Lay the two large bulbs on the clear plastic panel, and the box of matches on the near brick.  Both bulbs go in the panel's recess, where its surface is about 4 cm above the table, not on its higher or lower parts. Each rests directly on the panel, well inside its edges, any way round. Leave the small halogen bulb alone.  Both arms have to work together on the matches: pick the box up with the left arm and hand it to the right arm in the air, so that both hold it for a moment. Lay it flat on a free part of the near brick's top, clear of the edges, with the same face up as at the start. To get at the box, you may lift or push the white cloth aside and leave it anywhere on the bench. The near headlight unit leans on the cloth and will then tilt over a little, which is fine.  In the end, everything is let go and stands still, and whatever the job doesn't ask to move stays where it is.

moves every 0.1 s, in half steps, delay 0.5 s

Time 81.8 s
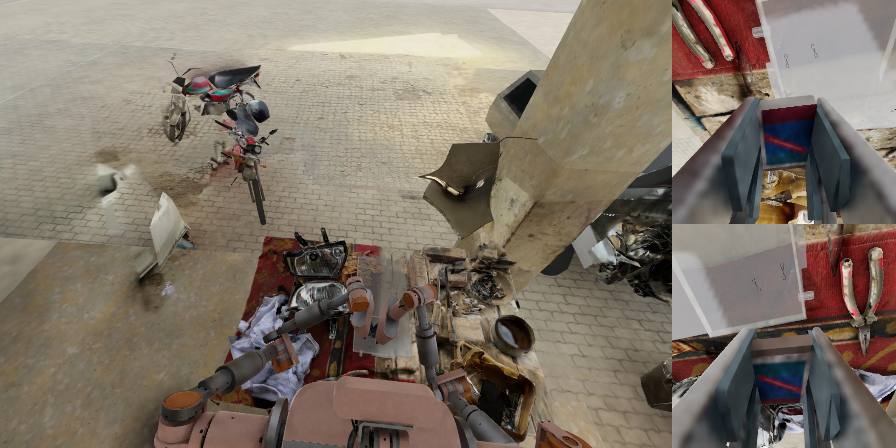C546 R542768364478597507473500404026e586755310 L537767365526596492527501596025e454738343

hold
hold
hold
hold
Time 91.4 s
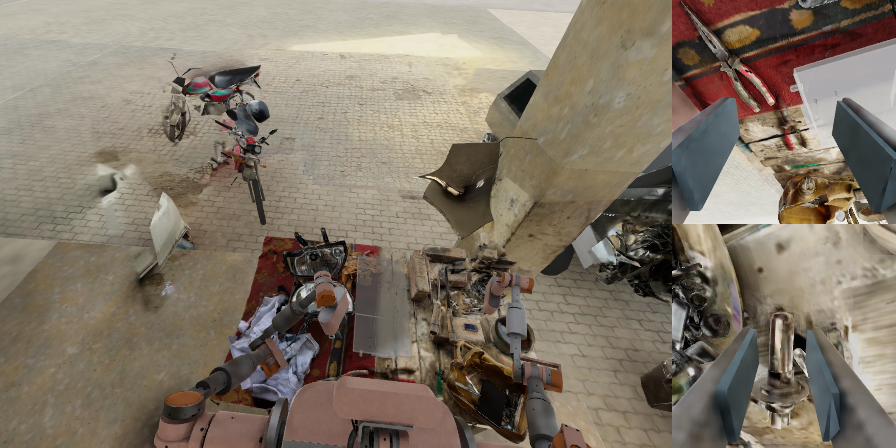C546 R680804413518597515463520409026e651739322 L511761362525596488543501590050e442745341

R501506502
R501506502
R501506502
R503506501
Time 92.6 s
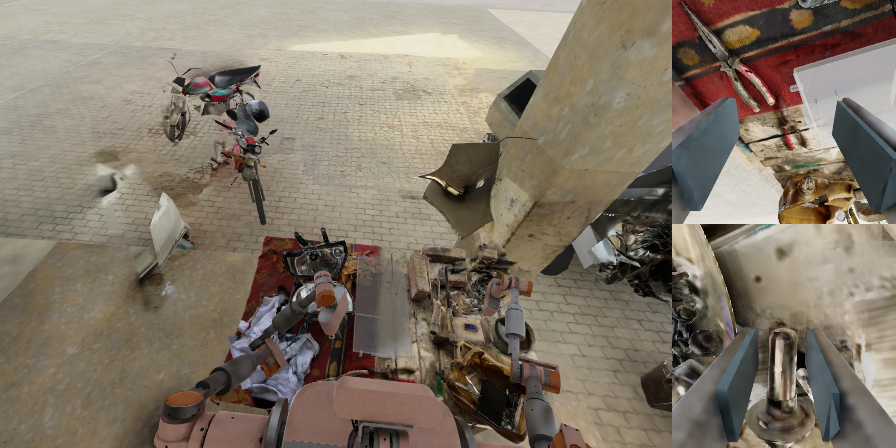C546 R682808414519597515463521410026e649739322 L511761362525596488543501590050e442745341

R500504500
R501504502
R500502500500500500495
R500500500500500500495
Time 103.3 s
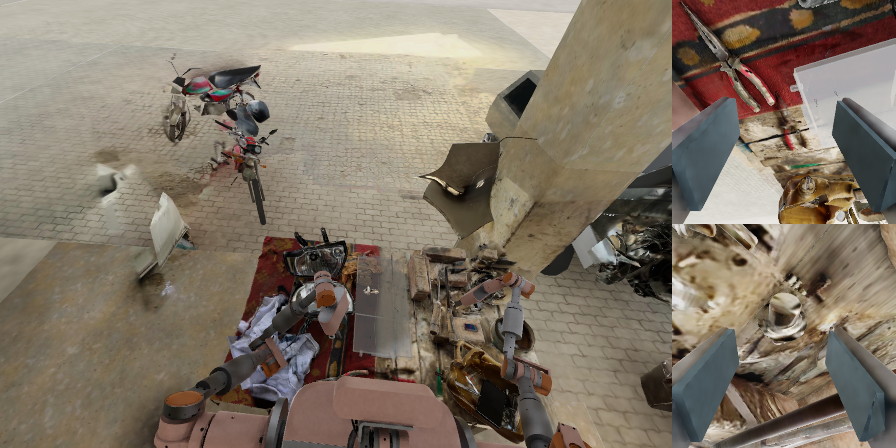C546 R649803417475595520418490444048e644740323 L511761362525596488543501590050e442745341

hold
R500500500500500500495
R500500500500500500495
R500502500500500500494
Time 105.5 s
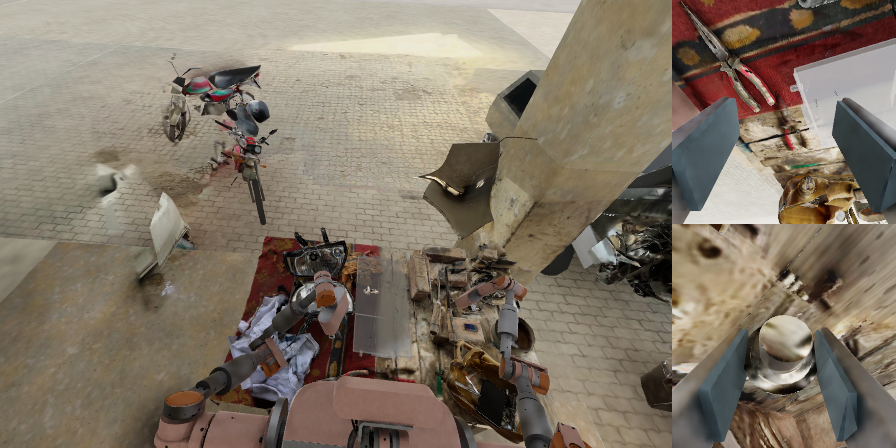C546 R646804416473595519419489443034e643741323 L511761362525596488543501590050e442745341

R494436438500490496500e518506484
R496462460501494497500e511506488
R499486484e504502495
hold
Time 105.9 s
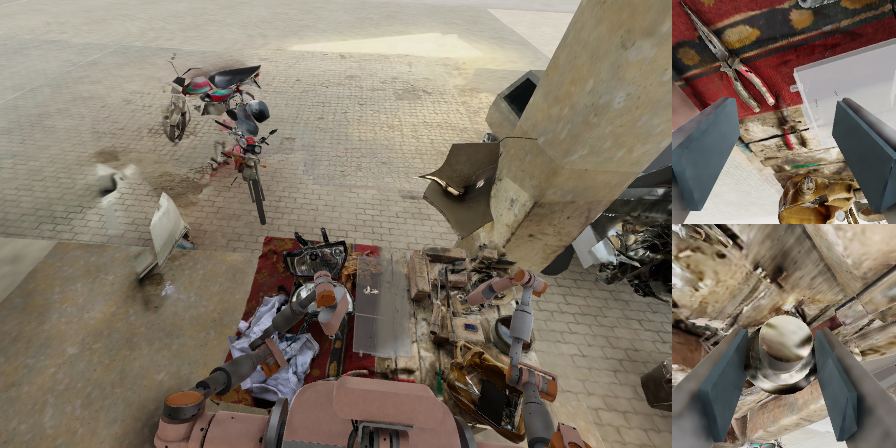C546 R645778404470594519423488438034e649743319 L511761362525596488543501590050e442745341

hold
hold
hold
R480508510500496500500e487502506
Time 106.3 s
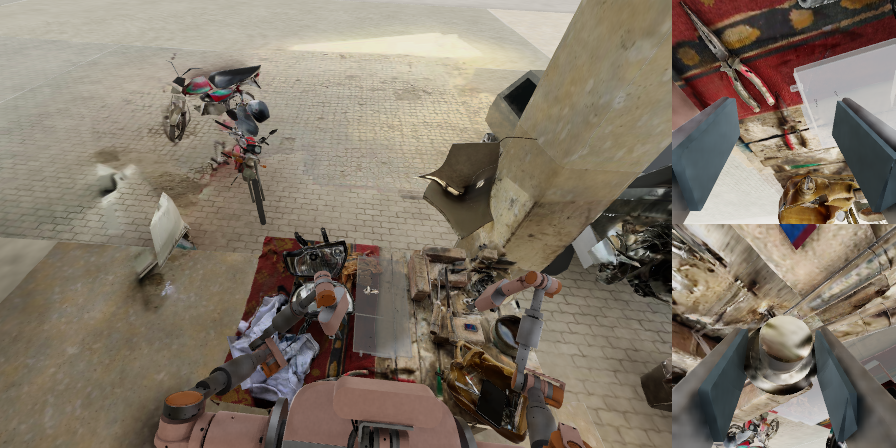C546 R644769395471594517426490434034e651744316 L511761362525596488543501590050e442745341

R429530537504484502500e455506519
R358556567509470504500e412510533
R290572579511458503500e376510542
R239576573513448501500e349502542
R211572555516442499500e337494533
R207560529518442498500e338488521
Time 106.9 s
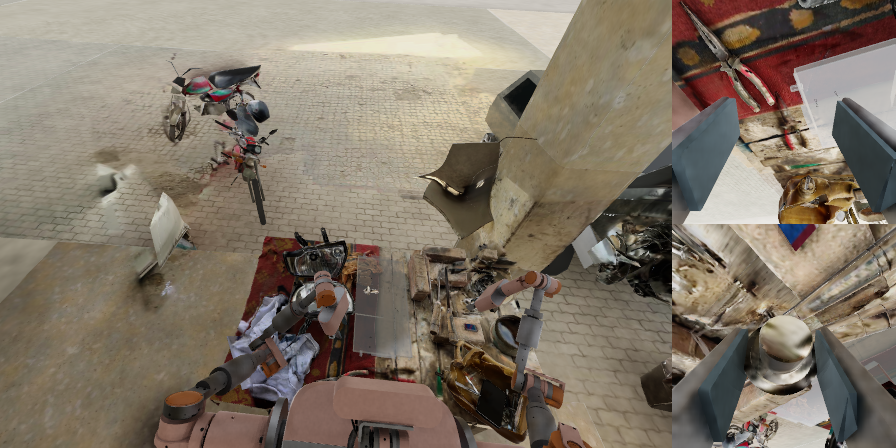C546 R642771396471594516428490432034e648744317 L511761362525596488543501590050e442745341

R235544505518448498500e356482507
R287528491515458498500e387482500
R368514488511474498500e430486497
R448504492504490500500e473494498
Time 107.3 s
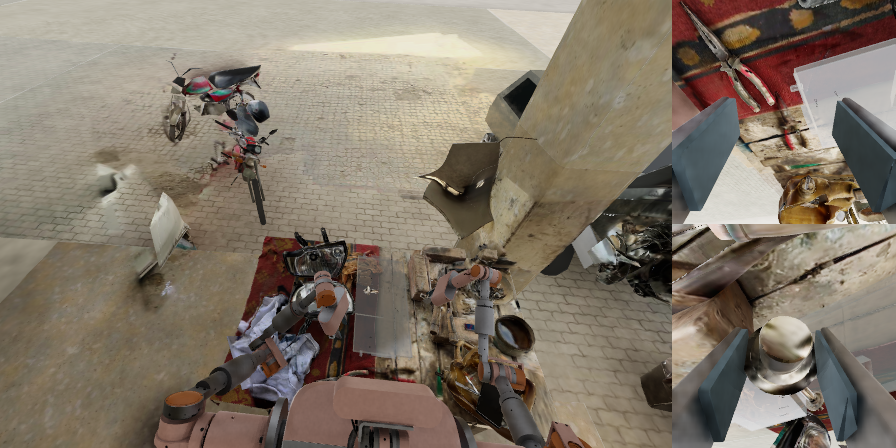C546 R598786412466593514454497411034e624746324 L511761362525596488543501590050e442745341

R490500499
hold
hold
hold
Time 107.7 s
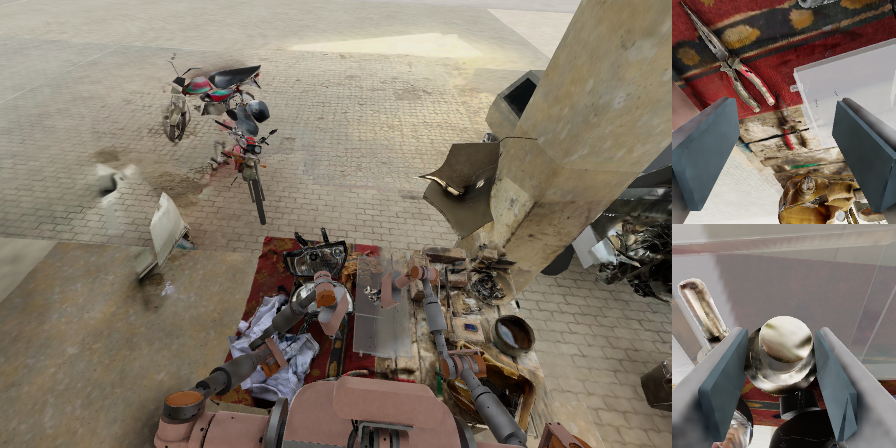C546 R548794413461591513488509401034e597743326 L511761362525596488543501590050e442745341

hold
R500516500e498502497
R499546498e495508492
R500554496e494510490
R499530494e496504493
R499506498
hold
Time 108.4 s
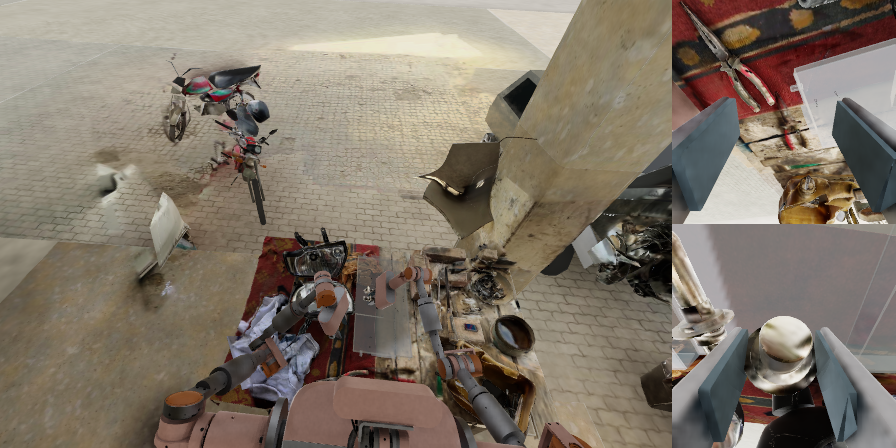C546 R544795413461591513490510401034e594743326 L511761362525596488543501590050e442745341

hold
hold
R500500500500500500514
R500500500500500500512
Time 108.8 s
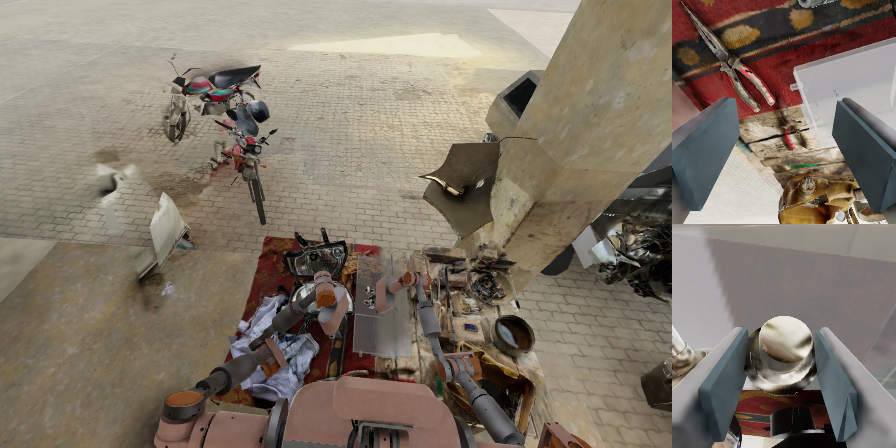C546 R545803413462592513489510401034e594744324 L511761362525596488543501590050e442745341

hold
hold
hold
hold
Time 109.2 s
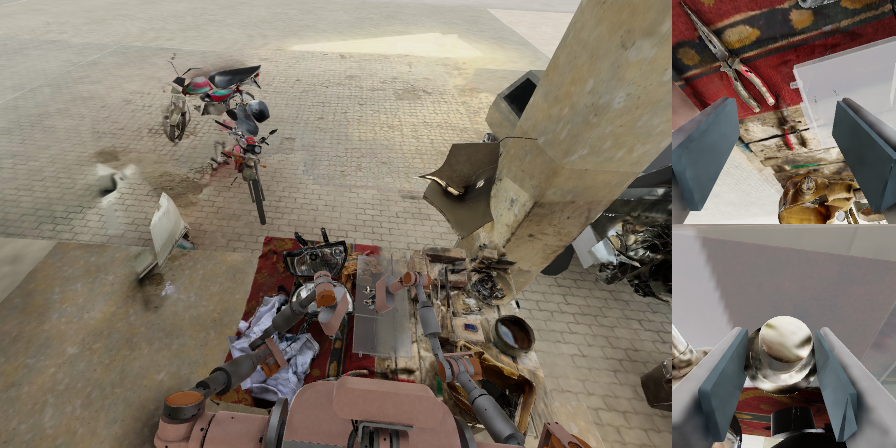C546 R545803413462592513489510401039e594744324 L511761362525596488543501590050e442745341

hold
hold
hold
hold
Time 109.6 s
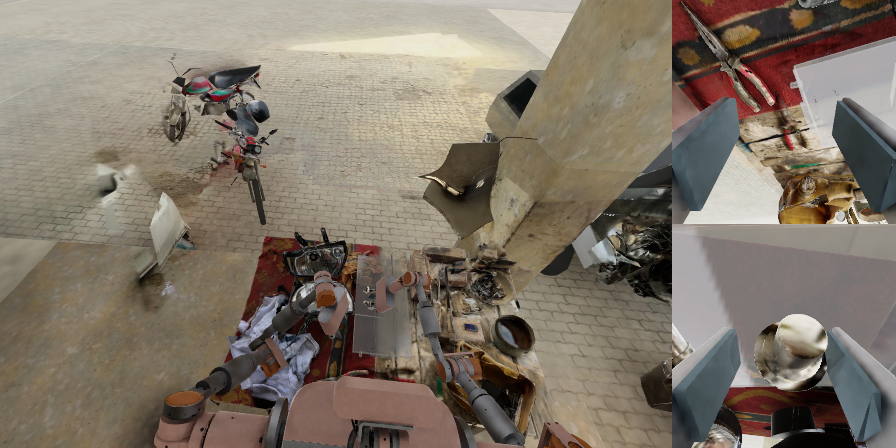C546 R545803413462592513489510401046e594744324 L511761362525596488543501590050e442745341

R506486499e502498503
R520446497e508496505
R536406494e514494510
R546388490e516492511
R547398485e516492511
R533432489e511494507
R514472496e505496504
R503494498
hold
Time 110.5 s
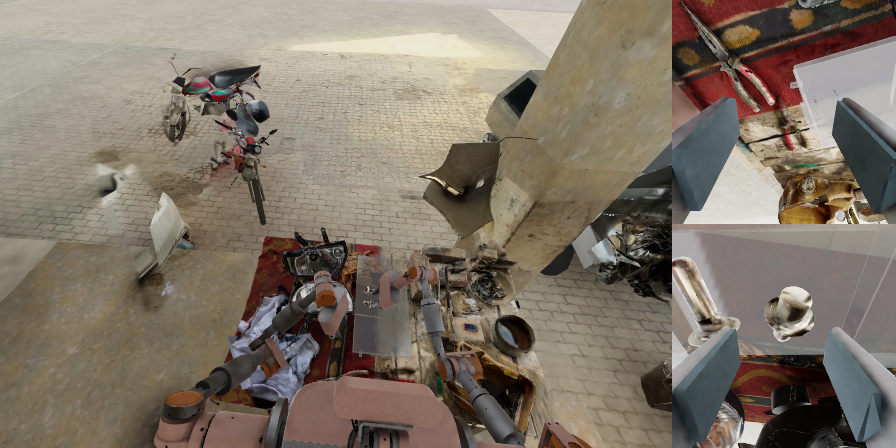C546 R550786411462592513490510401046e596744325 L511761362525596488543501590050e442745341

hold
hold
hold
hold
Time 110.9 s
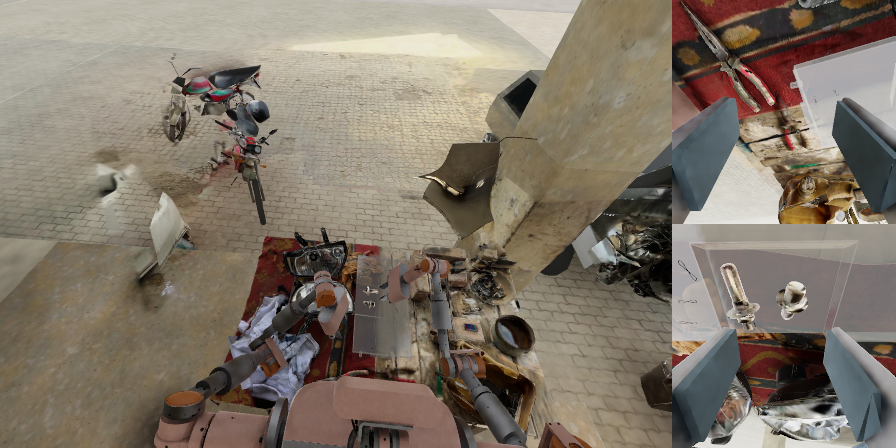C546 R555777410462591514490511401046e597743326 L511761362525596488543501590050e442745341

hold
hold
hold
hold
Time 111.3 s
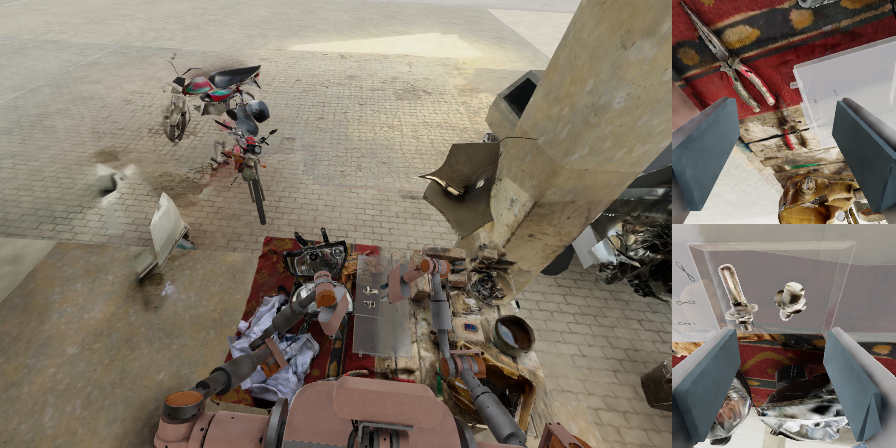C546 R555777410462591514490511401046e597743326 L511761362525596488543501590050e442745341

hold
hold
hold
hold
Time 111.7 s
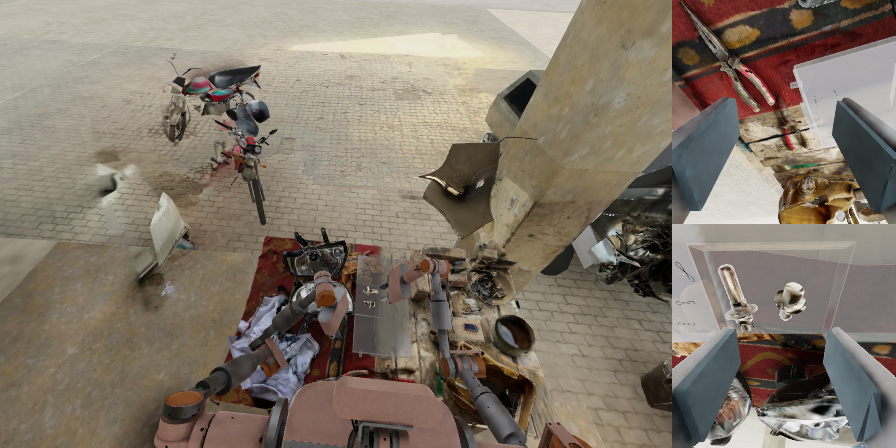C546 R555777410462591514490511401046e597743326 L511761362525596488543501590050e442745341

done
